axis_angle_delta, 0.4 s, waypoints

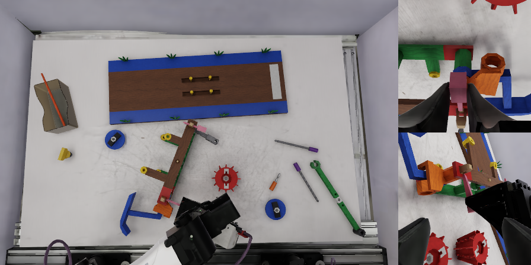R 69 33 190, 76 62 -19, 47 -32 82, 69. L 195 22 132, 0 -5 -100, -94 33 -2, 14. Camera 310 -6 841, 13 -1 -99, 0 -100 1

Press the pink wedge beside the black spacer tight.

right gripper: 7.1
left position: 0.3 0.9 0.0; rotation: 0.80 0.59 0.09 0.4; gripper: 0.0
